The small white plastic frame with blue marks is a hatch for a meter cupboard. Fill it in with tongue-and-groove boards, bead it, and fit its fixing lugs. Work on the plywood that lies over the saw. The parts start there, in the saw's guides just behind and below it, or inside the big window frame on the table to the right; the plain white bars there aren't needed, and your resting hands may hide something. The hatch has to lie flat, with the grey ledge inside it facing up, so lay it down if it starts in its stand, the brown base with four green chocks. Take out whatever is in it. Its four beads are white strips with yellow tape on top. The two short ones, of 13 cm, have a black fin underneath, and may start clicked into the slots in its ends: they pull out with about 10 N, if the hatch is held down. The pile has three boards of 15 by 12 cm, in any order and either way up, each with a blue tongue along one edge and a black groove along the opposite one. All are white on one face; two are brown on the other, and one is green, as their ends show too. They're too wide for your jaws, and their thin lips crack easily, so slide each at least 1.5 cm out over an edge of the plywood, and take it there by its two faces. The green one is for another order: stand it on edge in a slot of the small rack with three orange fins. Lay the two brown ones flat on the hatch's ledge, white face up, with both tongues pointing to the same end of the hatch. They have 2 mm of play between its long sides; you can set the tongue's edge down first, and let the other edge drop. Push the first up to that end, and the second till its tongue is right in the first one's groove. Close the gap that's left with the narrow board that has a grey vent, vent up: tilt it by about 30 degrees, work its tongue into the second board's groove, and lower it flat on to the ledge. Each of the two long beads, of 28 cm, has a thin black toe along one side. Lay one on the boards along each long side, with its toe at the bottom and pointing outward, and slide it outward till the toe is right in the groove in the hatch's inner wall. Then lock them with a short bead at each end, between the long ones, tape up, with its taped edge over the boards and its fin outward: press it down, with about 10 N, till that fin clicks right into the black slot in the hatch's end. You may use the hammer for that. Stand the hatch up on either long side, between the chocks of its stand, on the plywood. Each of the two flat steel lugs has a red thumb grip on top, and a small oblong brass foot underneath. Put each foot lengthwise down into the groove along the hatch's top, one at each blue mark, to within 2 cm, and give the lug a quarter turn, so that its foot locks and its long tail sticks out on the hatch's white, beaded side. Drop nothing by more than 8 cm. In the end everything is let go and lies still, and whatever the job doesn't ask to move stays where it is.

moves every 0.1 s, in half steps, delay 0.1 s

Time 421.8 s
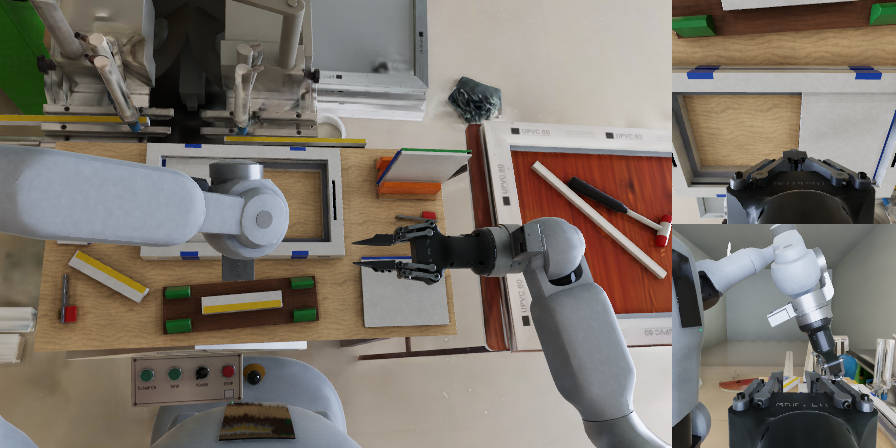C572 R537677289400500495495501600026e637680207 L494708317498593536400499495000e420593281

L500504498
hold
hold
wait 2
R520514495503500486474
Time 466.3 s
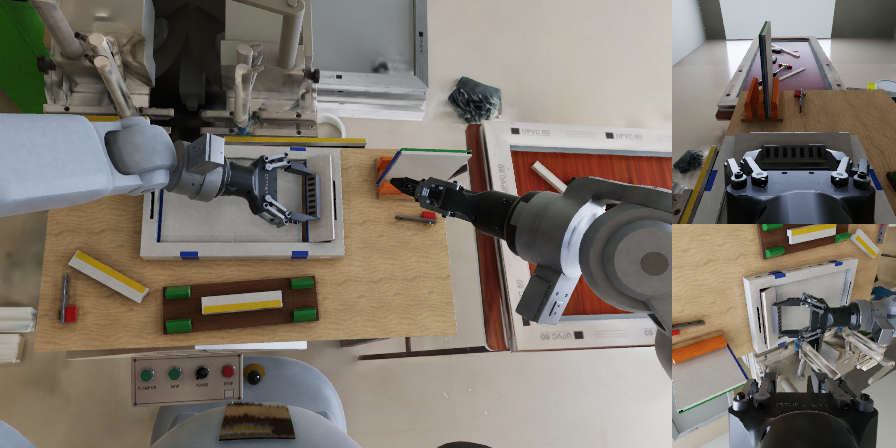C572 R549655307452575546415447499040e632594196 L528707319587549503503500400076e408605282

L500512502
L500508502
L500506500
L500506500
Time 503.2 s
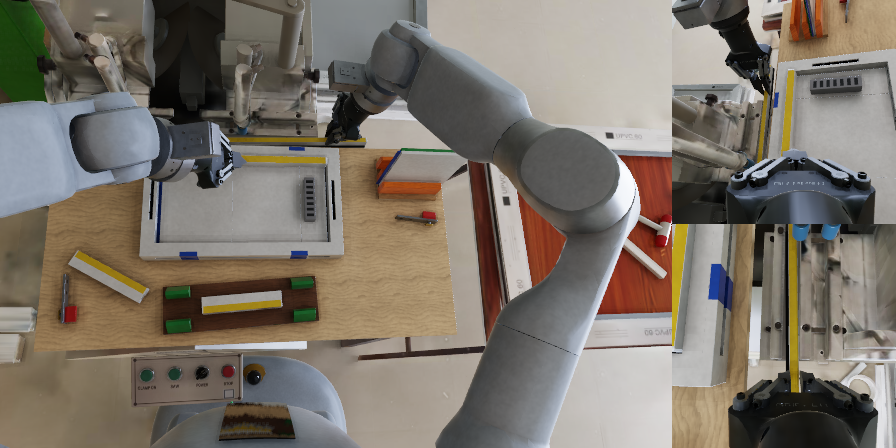C572 R535737360474597498494500600012e590619293 L496703331547583529511527404000e403585264

R534494500 L429486483
R526496501 L453492486e452516462
R526498501 L453492486e448522460
R532498500 L443488483
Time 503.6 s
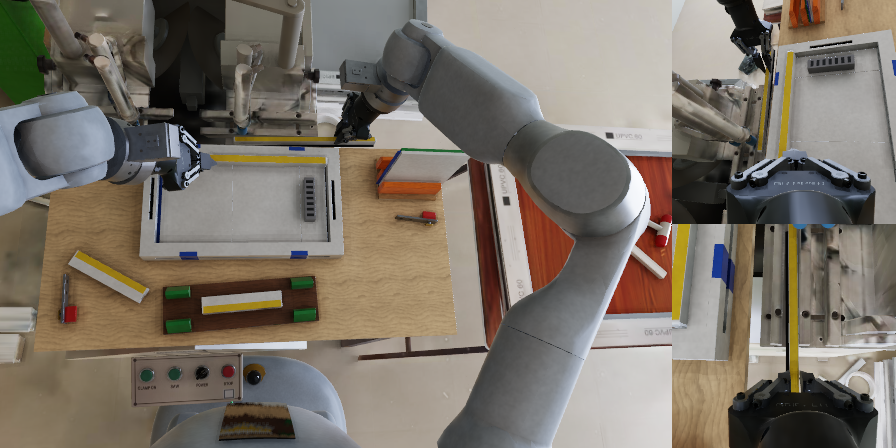C572 R539737360474597498494500600012e592619292 L485701329546584530512527405000e394586256

R540496502 L431486483
R528496503e522508491 L453490486
R526498503e522510493 L455490486e460524454
R526498501 L441488483e451534442
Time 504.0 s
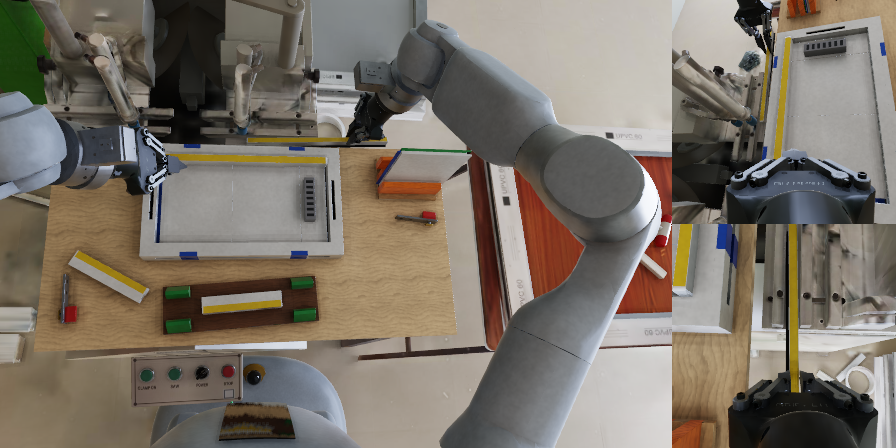C572 R546736360475597498494500600012e596619290 L473698326547584529511527404000e384590245

R536498502 L431488483
R528498503 L453490488
R518486503 L455490488
R510474502 L441488485
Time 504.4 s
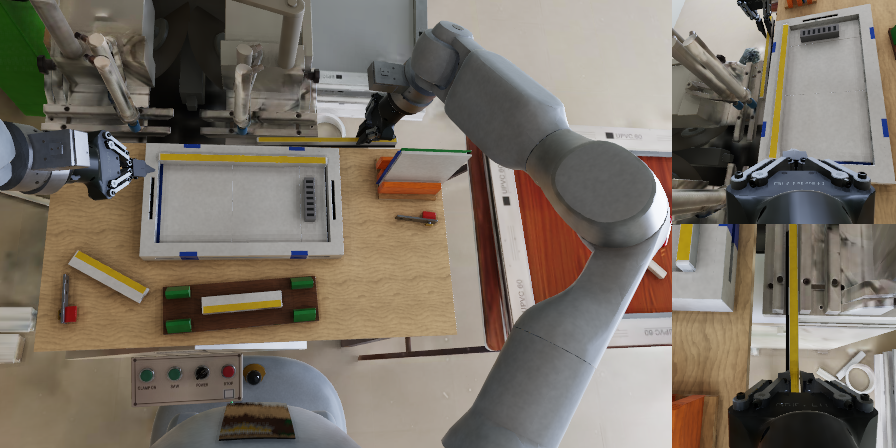C572 R551736360474597498494500600012e599620289 L463696323547583529512527404000e377596236

R510468502 L431486483e459552434
R506478500 L452488492e470546451
R504462498 L480494501
R502440498 L494498502
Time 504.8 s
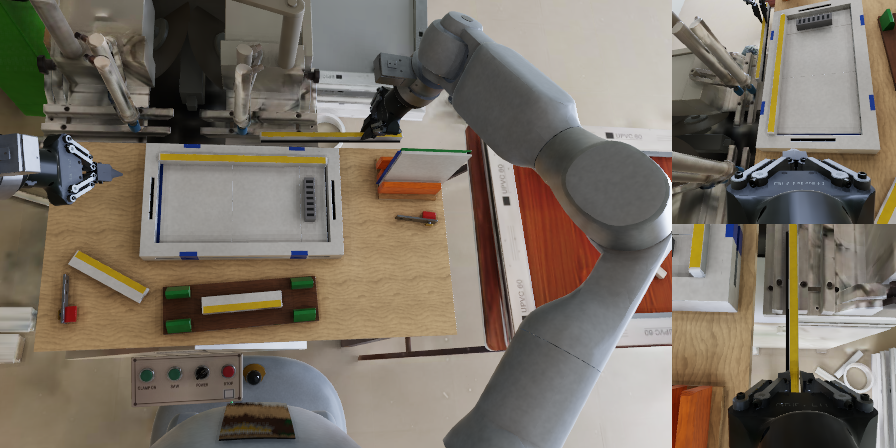C572 R552730360474597498494501600012e600617288 L451694320547583529511527404000e371604225

R502438502e517482483
R500438502e519486483
R496432498
R496438502
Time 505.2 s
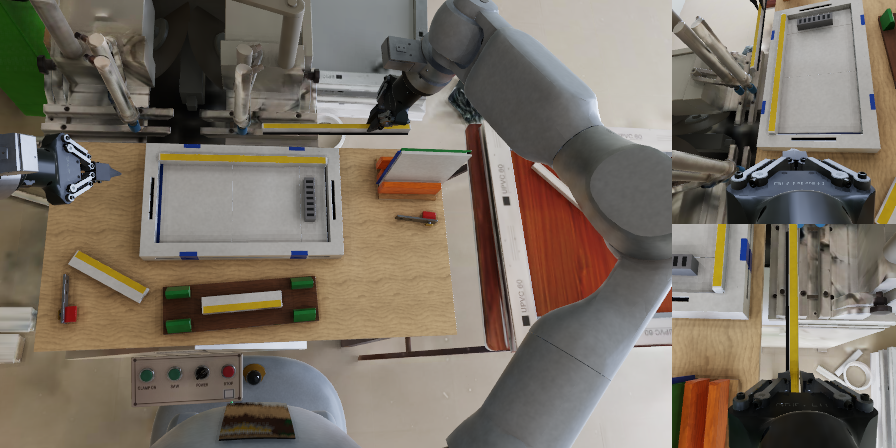C572 R553720360475597497494501600012e602613285 L451694320547583529511527404000e370604225

R502440492498500500490
R509436478
R509440484498498500490
R488456469492498500490
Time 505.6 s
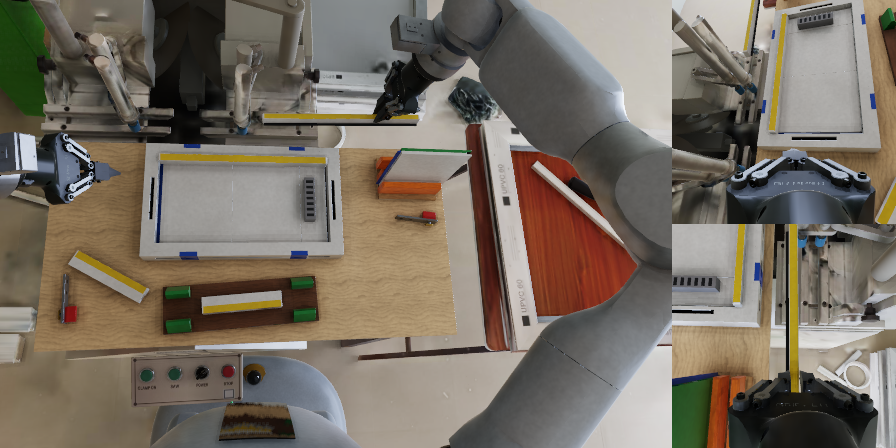C572 R553706358475597496494502600012e603607282 L451694320547583529512527404000e370604224

R470466453488498499490 Le496510496
R464470454490496498490 Le496510496
R451478470
R435484481500502500490
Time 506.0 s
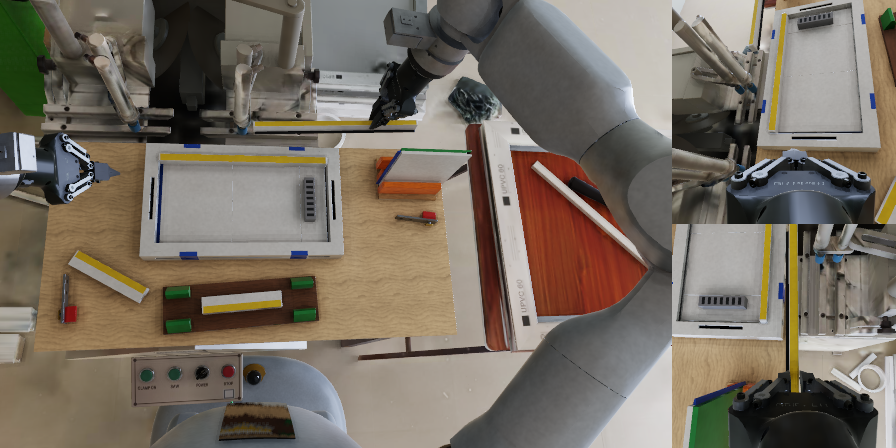C572 R549700351476597490493508599012e602602280 L451694320547583529512527404000e370605224

R425486482
R453490486
R457494480500500502490
R447496473
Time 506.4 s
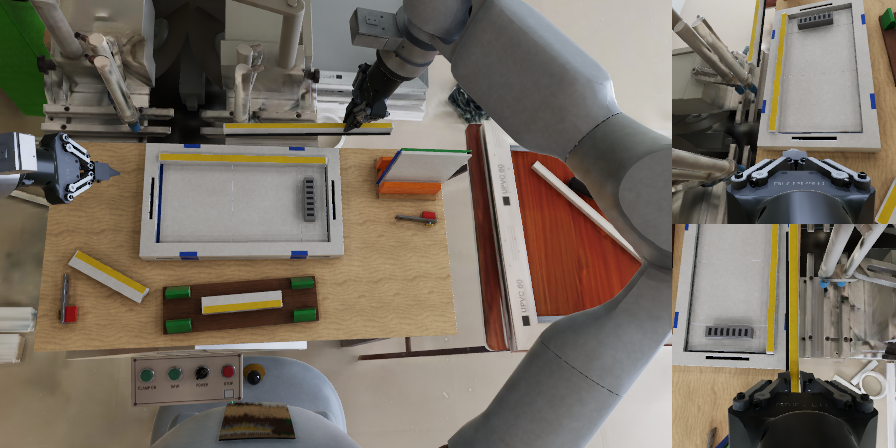C572 R537697347476597491494508599012e599600281 L451694320547583529512527404000e370605224

R432494461502500502490
R457496474
R474498459502500502490
R477502445e517472471
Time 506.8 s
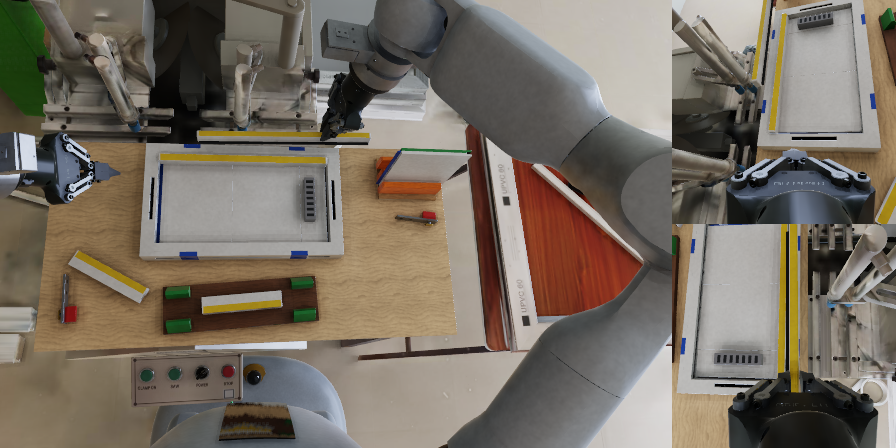C572 R527697342475597493496506600012e598598280 L451694320547583529512527404000e370605224

R470502425502500504490e516468467
R486504453
R490504448502500500490
R485504441e509472472
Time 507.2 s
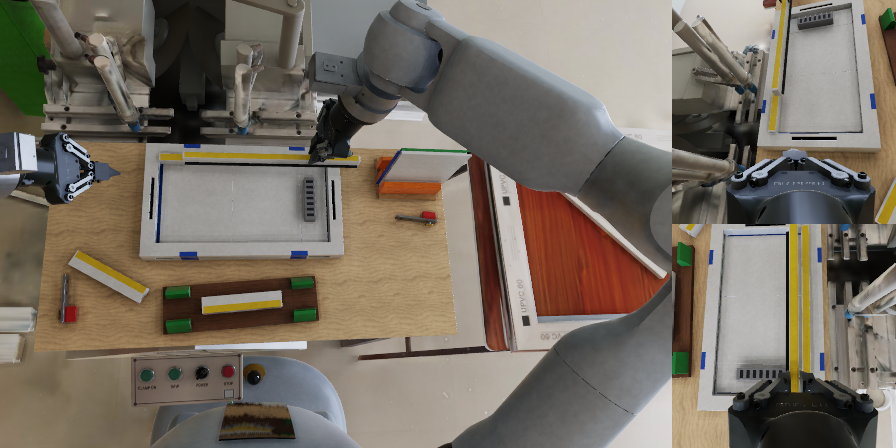C572 R523697331474596495497504600012e601593275 L451694320547583529512527404000e370605224

R478502421502500500490e506464468
R490502450
R486504451
R477506447502500500490e489472481
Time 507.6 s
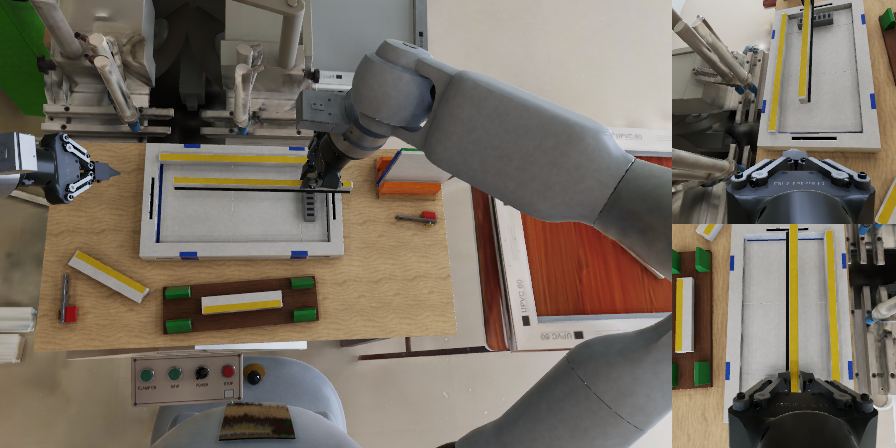C572 R519697321474597497497502600012e602589271 L451694320547583529512527404000e370605224

R471506439e481462479
R484506453
R490514466502498500490
R491518472e478476491
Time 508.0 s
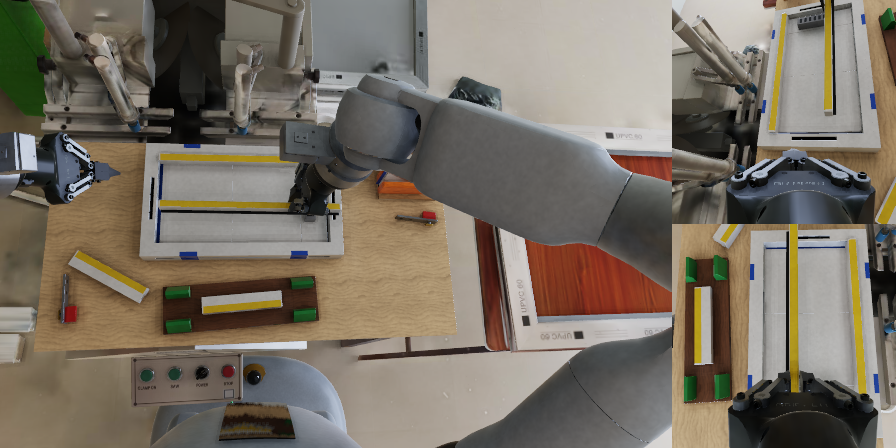C572 R515699311474597499497501600012e599584268 L451694320547583529512527404000e370605224

R493518472e467468490
R501516482
R499514486
R497510488e468474492
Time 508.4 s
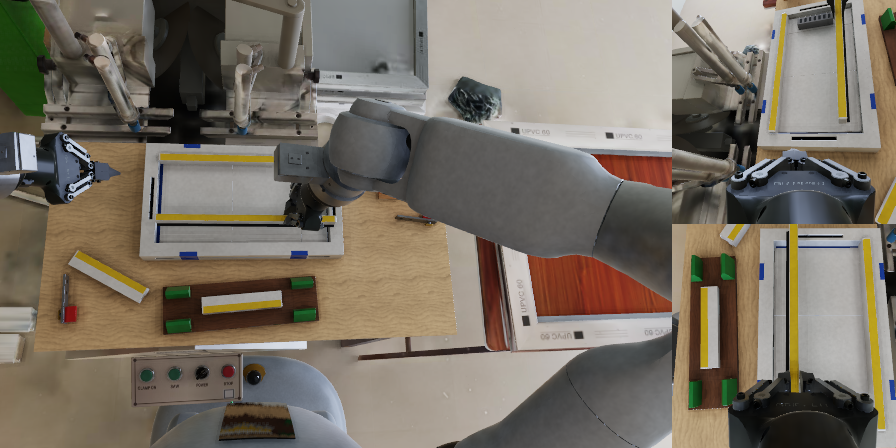C572 R513702307474596499497500600012e596580266 L451694320547583529512527404000e370605224

R497510488e459468488
R504508494
R502508492
R498508492e480486495
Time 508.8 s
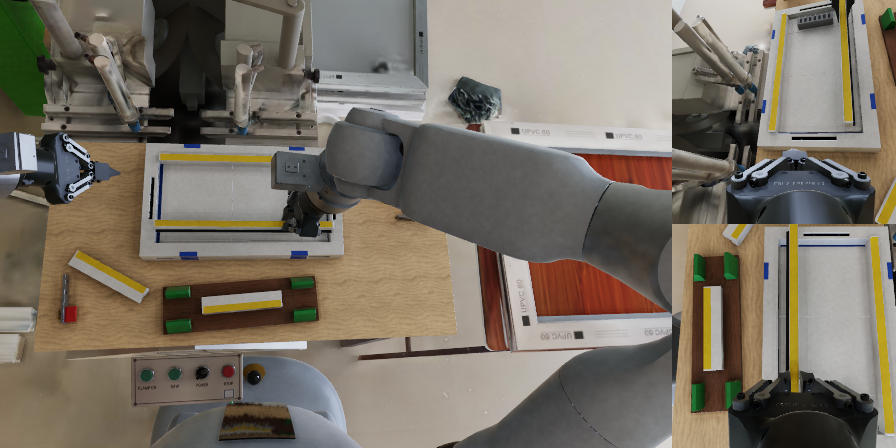C572 R513704305474596499497500600012e591576265 L451694320547583529512527404000e370605224

R498506492e476484493
R502504496
hold
hold
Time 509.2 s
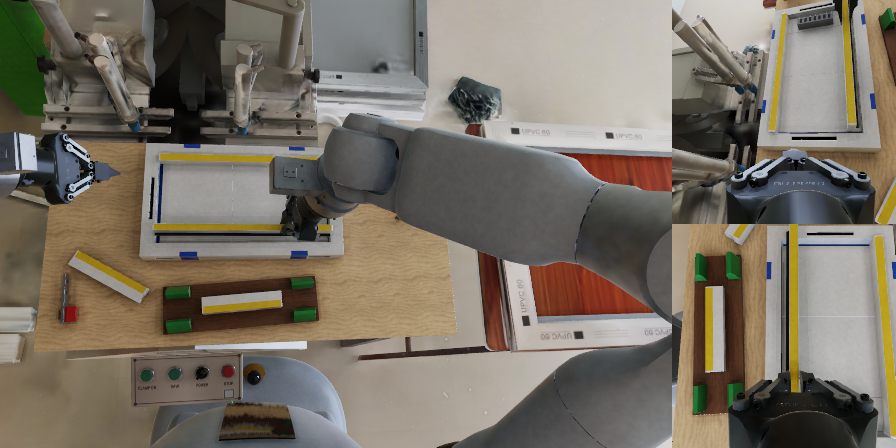C572 R512705304474597499497500600012e588575265 L451694320547583529512527404000e370605224

hold
R502508500500498496490
R504514500500498492490
R504510500
R500506502
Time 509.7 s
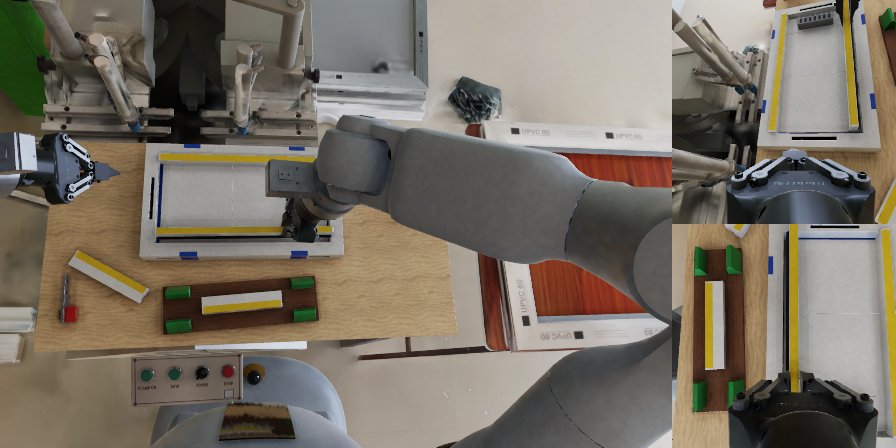C572 R513706303477597499496501600012e586574265 L451694320547583529512527404000e370605224

R498506502
R498506502
R500506502
R496506502e490498500
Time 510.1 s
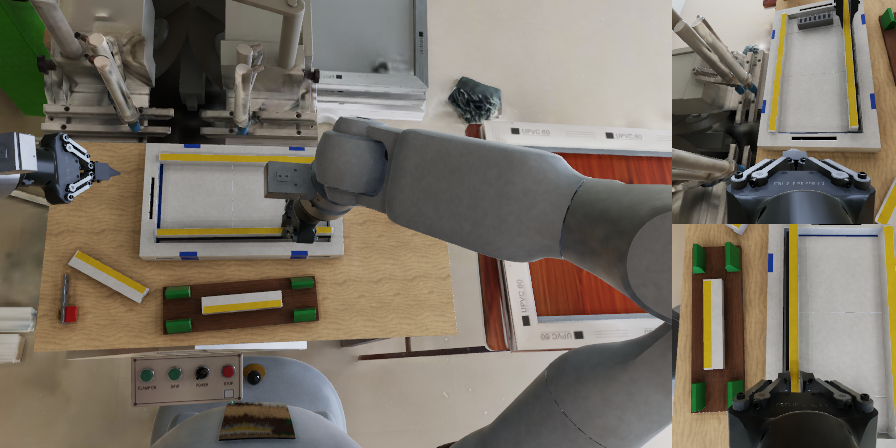C572 R513707304477597499496501600012e585575266 L451694320547583529512527404000e370605224

R494508500e488498503
R496508502500500504490
R498510502500500508490
R500506500500502506490
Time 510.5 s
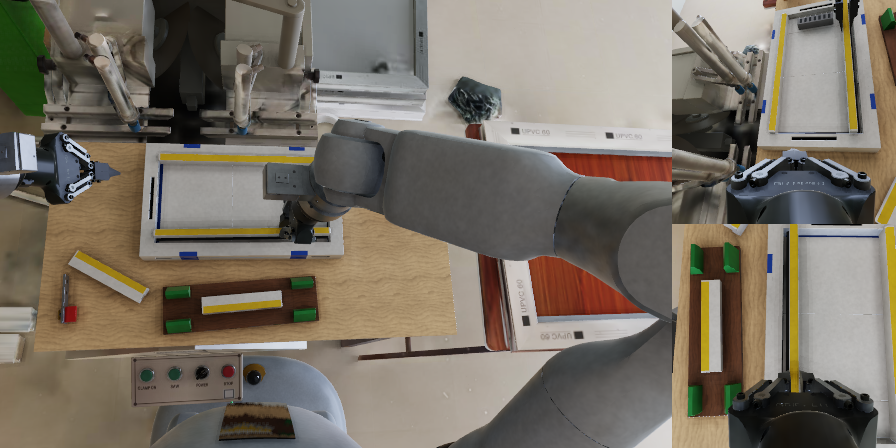C572 R512709304476597499496500600012e584575267 L451694320547583529512527404000e370605224

hold
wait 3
R502502500
R502506500
R502508500
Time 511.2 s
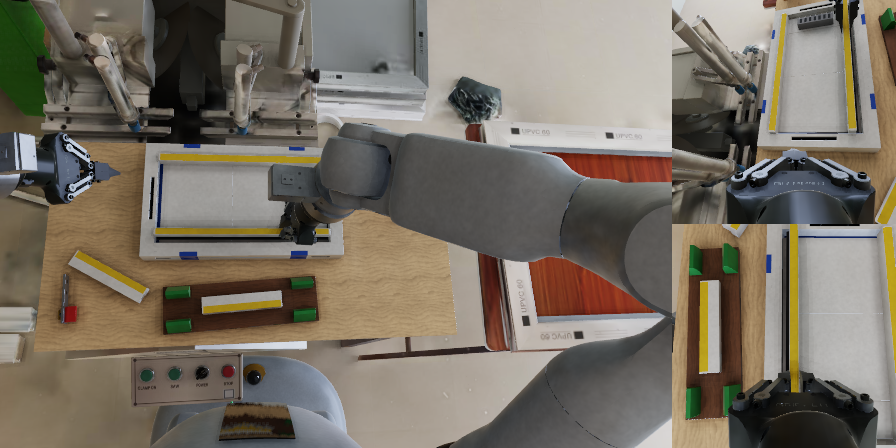C572 R512710304474597499497500600012e586576267 L451694320547583529512527404000e370605224

R502508500
R500506500
hold
hold
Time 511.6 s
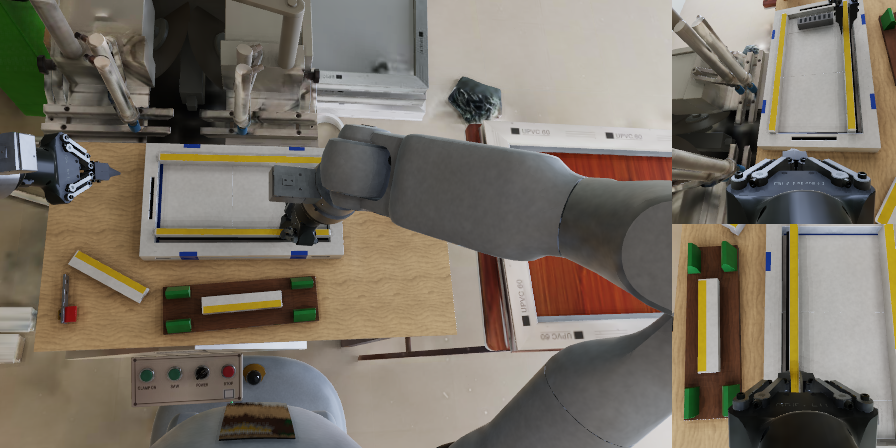C572 R512711304474596499497500600012e586576268 L451694320547583529512527404000e370605224

hold
R500500500500498500514
R500500500500498500507
R500500500500500500505
hold
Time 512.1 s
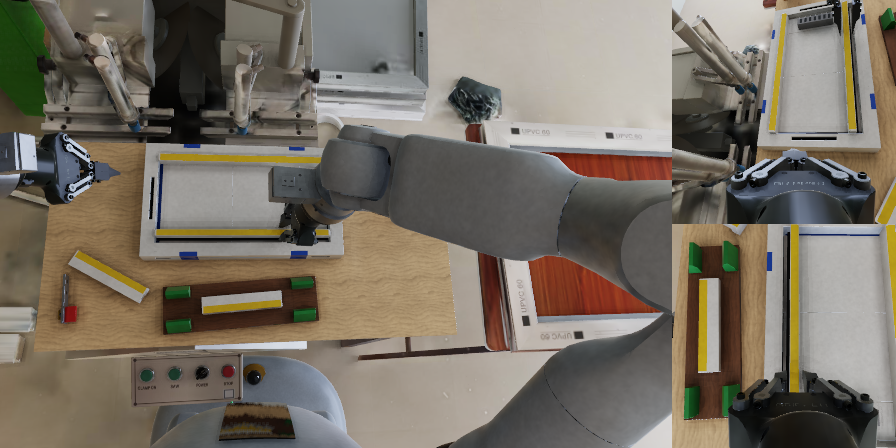C572 R512711304474596499496500600019e586576267 L451694320547583529512527404000e370605224

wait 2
R502466500
R502430500
R496444506
R496480508
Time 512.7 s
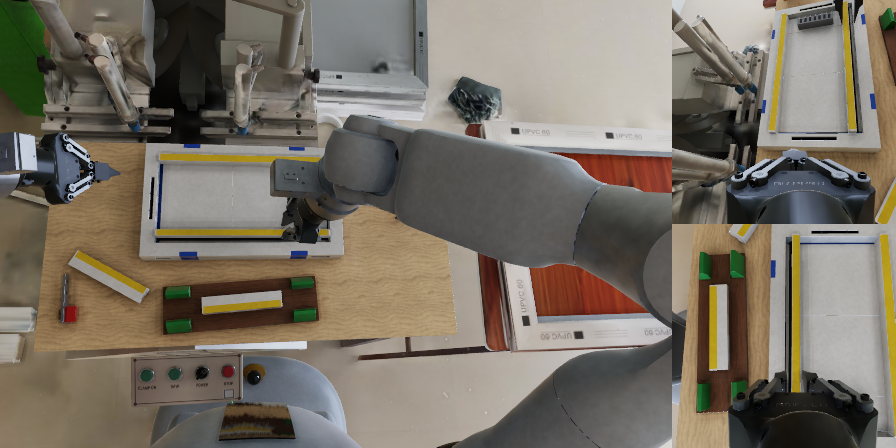C572 R513705303474597498496501600019e587574264 L451694320547583529512527404000e370605224

hold
hold
R480502503488498509491
R458504506477496517491
R455504516477498519490
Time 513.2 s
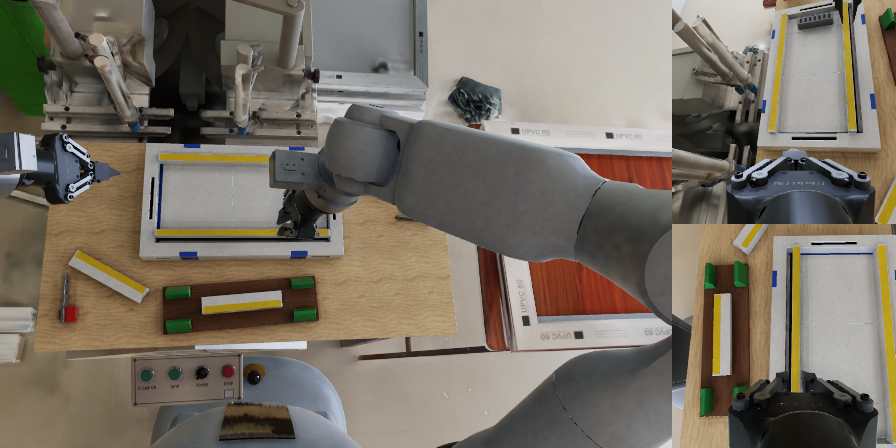C572 R509703303470595493495506600014e587575265 L451694320547583529512527404000e370605224

R461504516481498517495
R469502512485498513500e512544539
R482502507492500506500e513532523
R482500507494500506496
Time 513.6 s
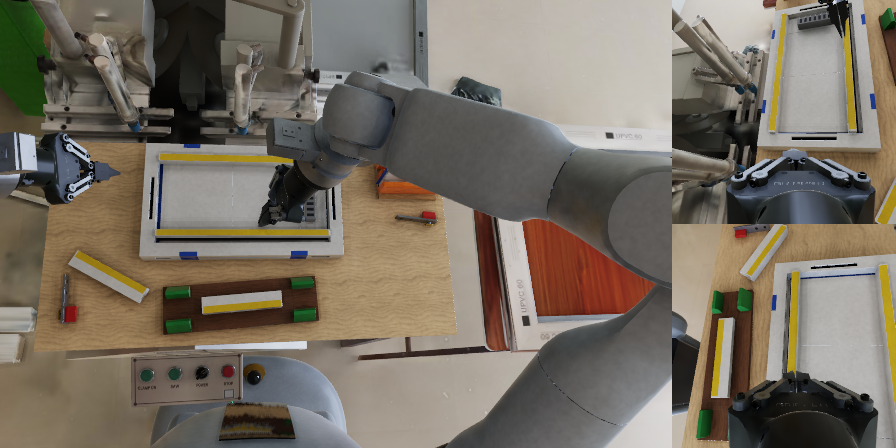C572 R503703305461590480492518598002e588583273 L451694320547583529512527404000e370605224

R482500505492498508500
R484500505492500506500
R486500505492500504500
R486500503494498504500e509526516
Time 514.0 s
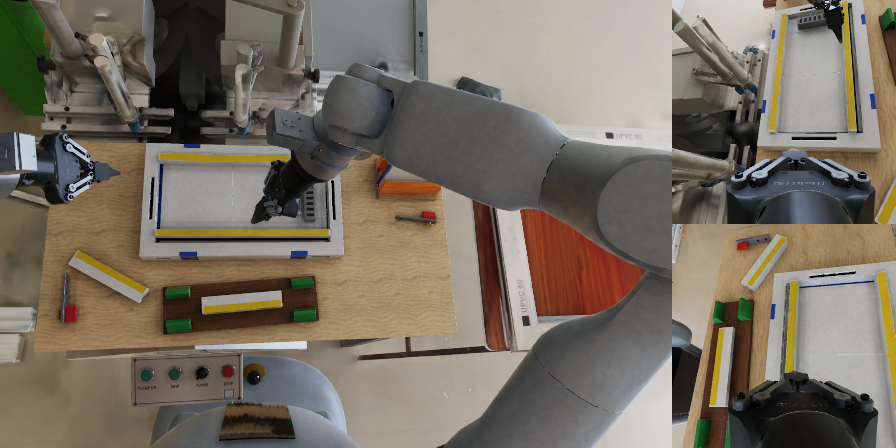C572 R500704306457587475491523597000e589587277 L451694320547583529512527404000e370605224

R486500505494498506500e513528515
R488498503494500506500
R490500504496500504500
R492498502
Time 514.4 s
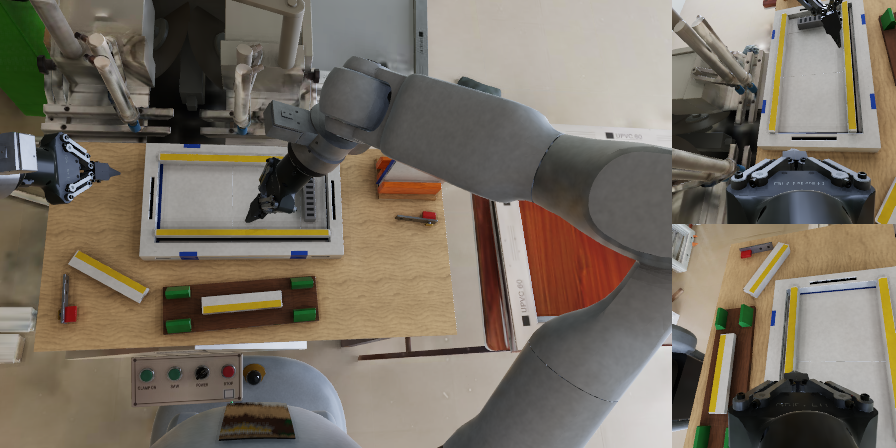C572 R498704306455585472489526596000e589591280 L451694320547583529512527404000e370605224

R496498502
hold
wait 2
R498524500
R498550500
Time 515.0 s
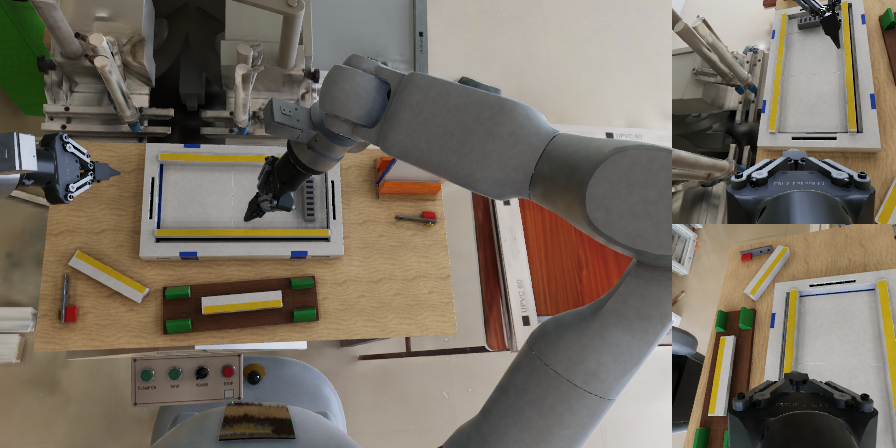C572 R497704307454584471489527596000e589592281 L451694320547583529512527404000e370605224

R502550498
R504534500e515534515
R502516496e520526507
R499504488
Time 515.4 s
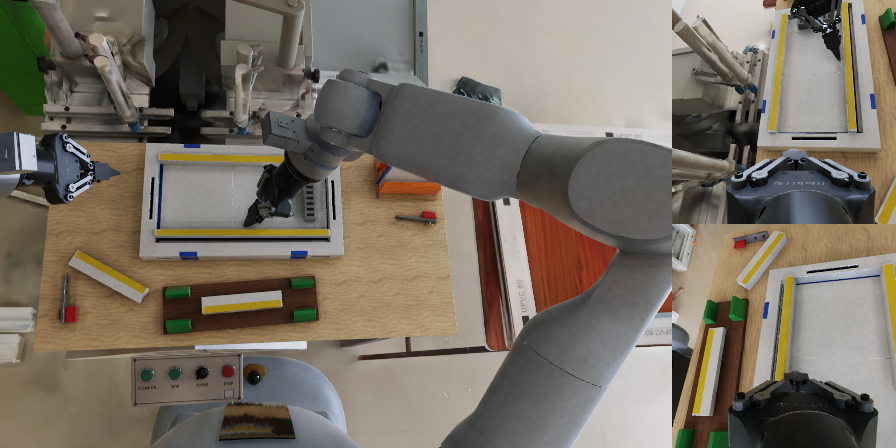C572 R497712306454584471489527596000e589597284 L451694320547583529512527404000e370605224

R501500484
R501500484
R501500484
R501500484
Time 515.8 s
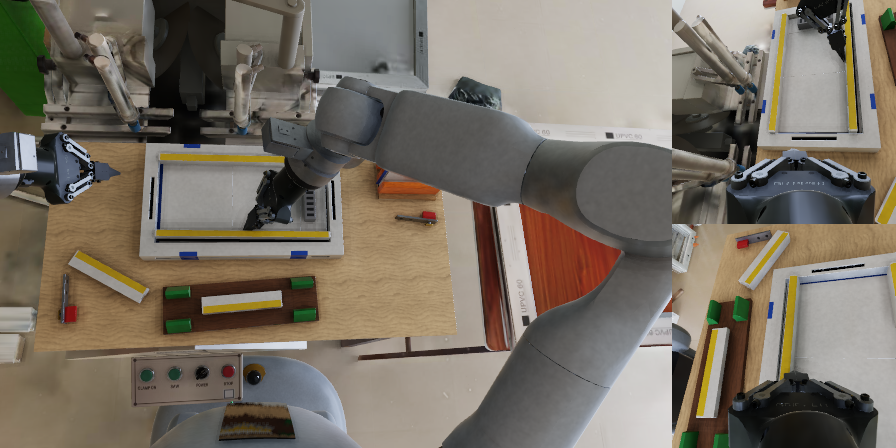C572 R497712304454584471489527596000e591598284 L451694320547583529512527404000e370605224

R502498490
R502498496
R500460510
R501420522
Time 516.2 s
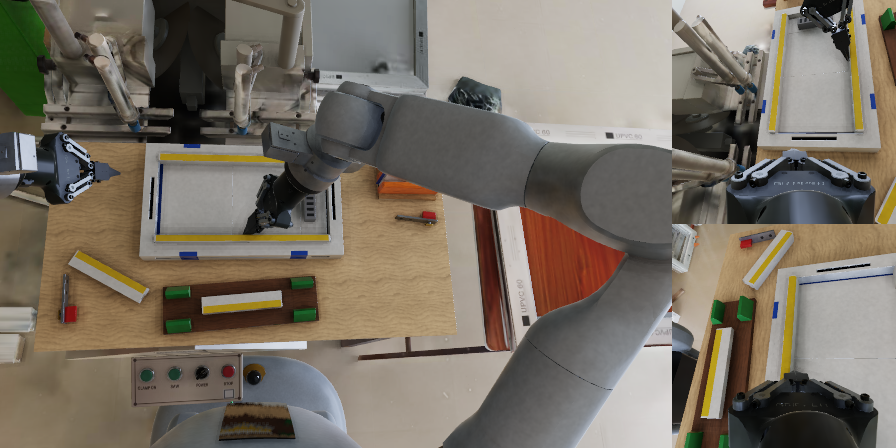C572 R497712302454584471489527596000e592598283 L451694320547583529512527404000e370605224

R497438522e511484483
R499480514e512502495
hold
hold
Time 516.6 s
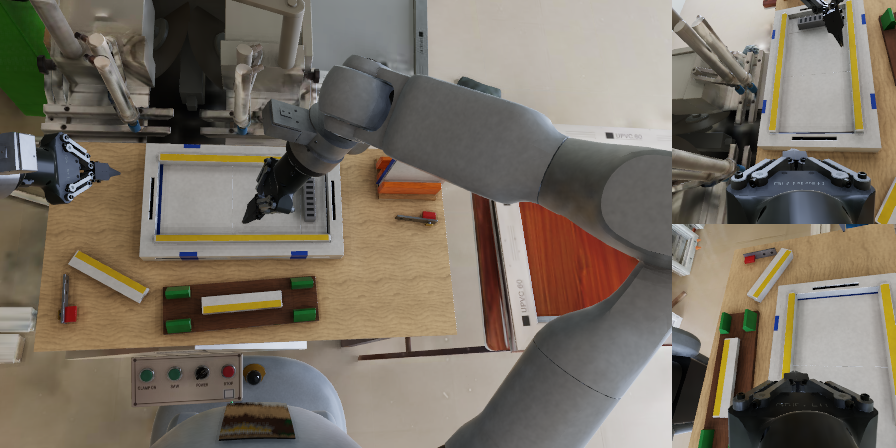C572 R497702305454584471489527596000e594594280 L451694320547583529512527404000e370605224

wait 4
R505500470506500502522
R507502442514500503522
R507500428514500503518
R506498424514500503525
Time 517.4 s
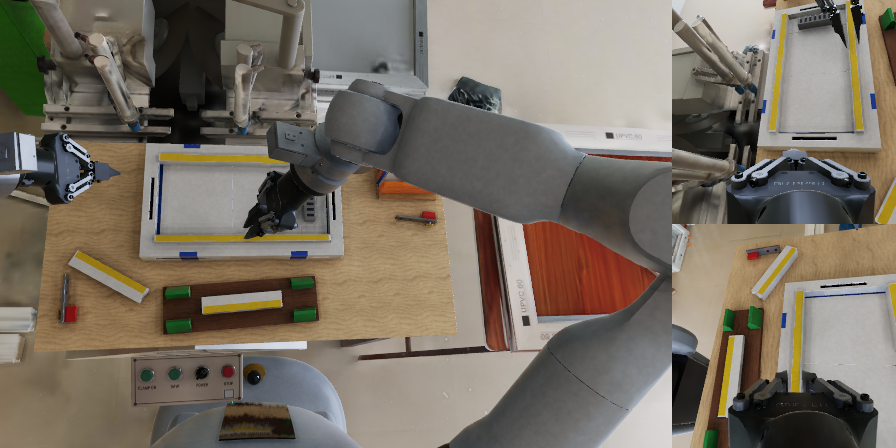C572 R498703299452585477490520597019e599593276 L451694320547583529512527404000e370605224

R508498424514500503521
R509500428512498501514
R506500454508498502500
R502500464506498502500
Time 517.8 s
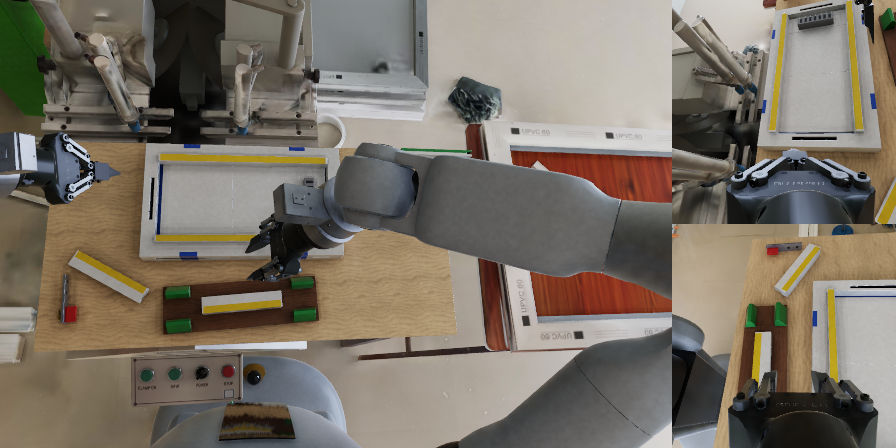C572 R499703287451586486490510599041e606590268 L451694320547583529512527404000e370605224

R502500468508500502500e505480478
R504500464506500500500e501478476
R507502470506500500500
R505502478
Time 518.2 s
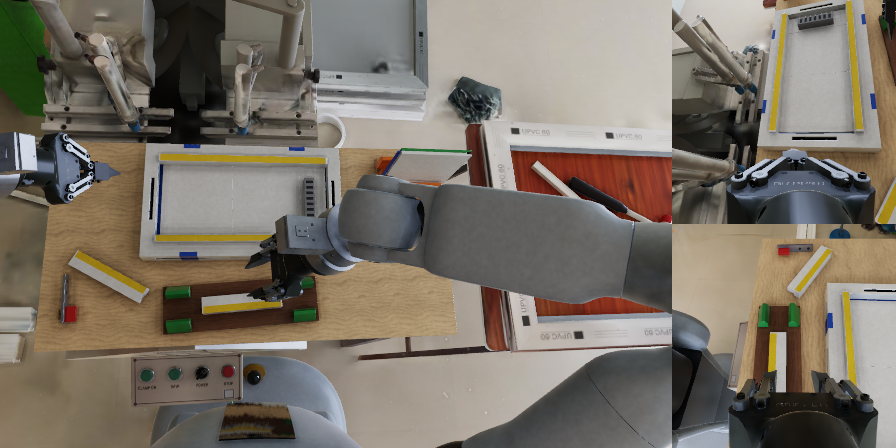C572 R499703281450586490489505599041e608588264 L451694320547583529512527404000e370605224

R503502482502500500500
R503502488504500500500e495484488
R503500486e493482486
R503502486502500500500
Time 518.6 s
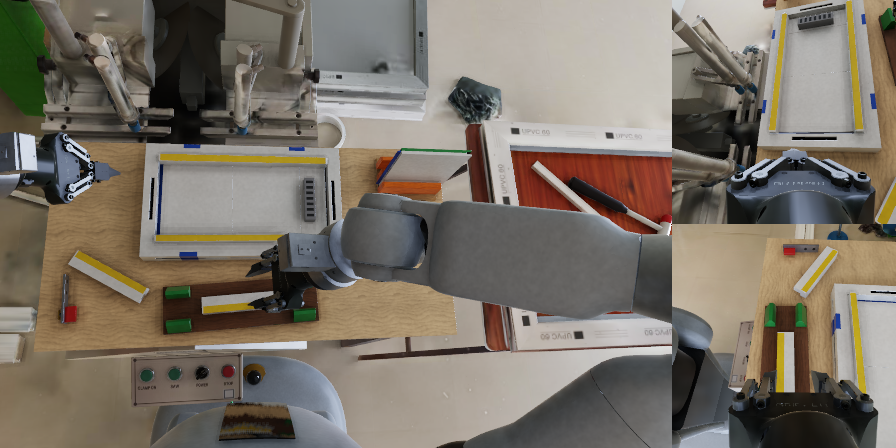C572 R500703278450586492489502599041e609586262 L451694320547583529512527404000e370605224

R501502488
R503502488502502500500
R502500494
R502502496
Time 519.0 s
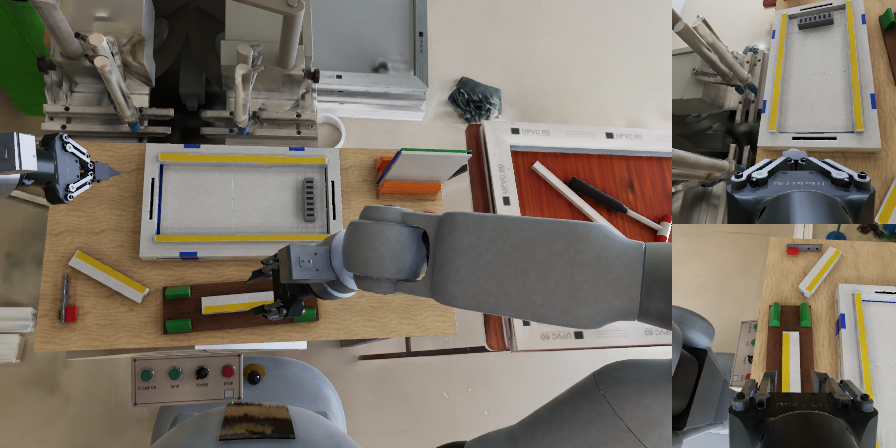C572 R500703275449586494490501599041e609585261 L451694320547583529512527404000e370605224

hold
hold
R496516500
R492528498
R492530496
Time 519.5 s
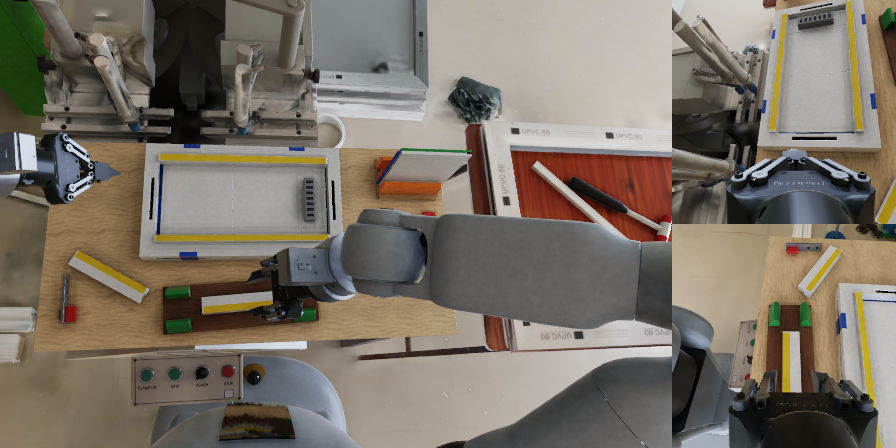C572 R499704275449586495490500600041e608586262 L451694320547583529512527404000e370605224

R494526498
R494520500
R496516500
R498510500
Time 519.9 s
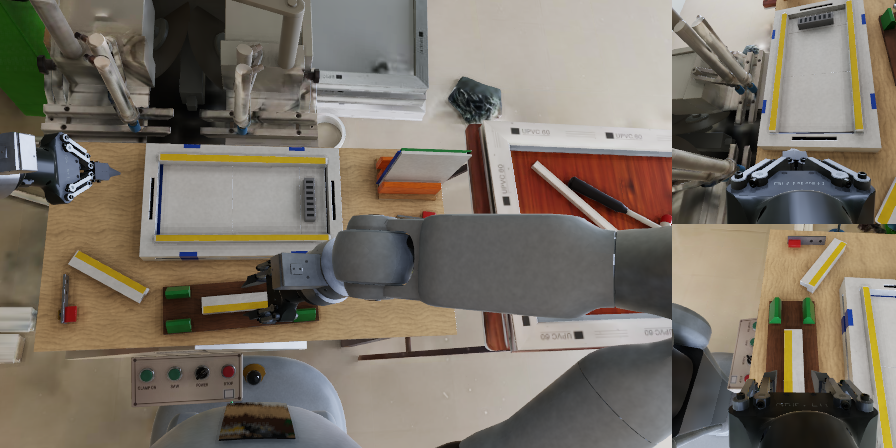C572 R498709275450586494490501599041e605588267 L451694320547583529512527404000e370605224

R500510502
R500510502
R500512502
R500512502
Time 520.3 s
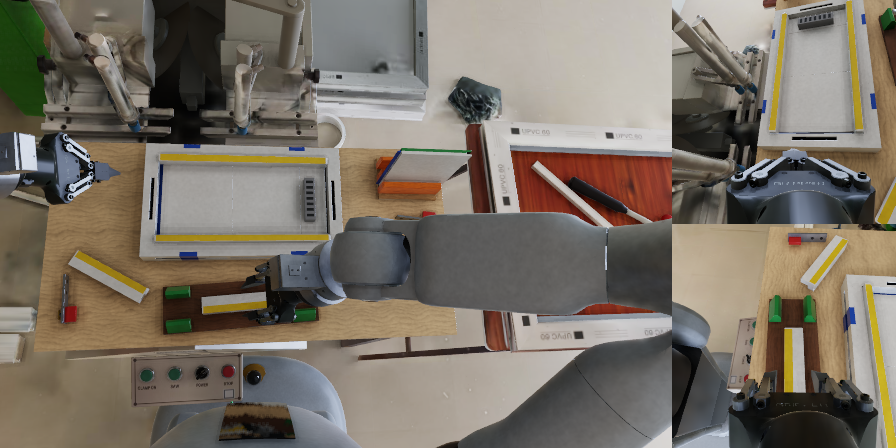C572 R498711275449586494490501599041e605589268 L451694320547583529512527404000e370605224

R500510502
R500506502500500500460
R500504502500500500460
R500502502500500500471
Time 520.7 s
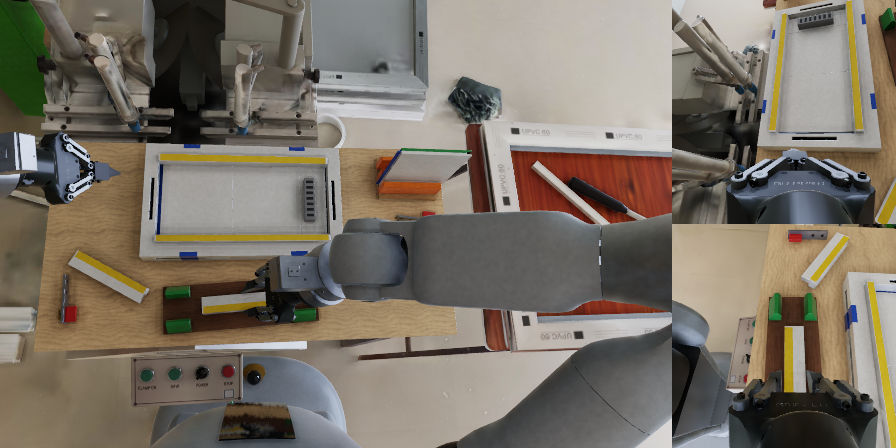C572 R498712275449586494490501599027e604589269 L451694320547583529512527404000e370605224

R502502502500500500476
R502502502502500500476
R502502502500500500476
hold
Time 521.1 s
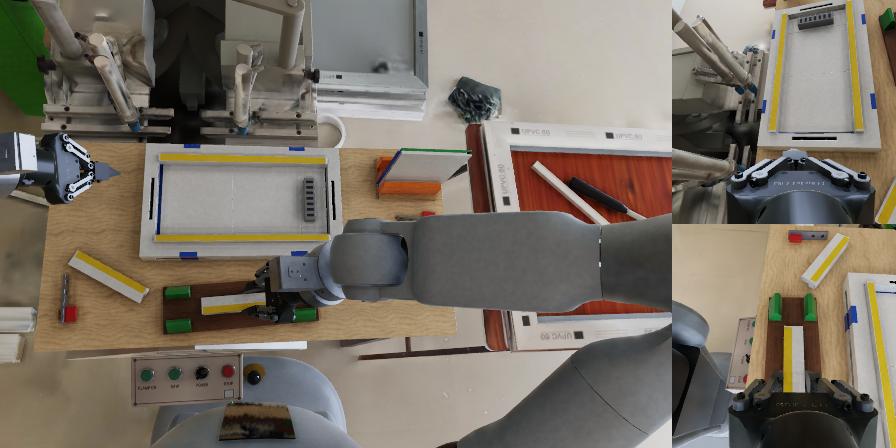C572 R498712275449586494489500599025e604589269 L451694320547583529512527404000e370605224

hold
hold
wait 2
R504462506500504498490
R506424510500508498490
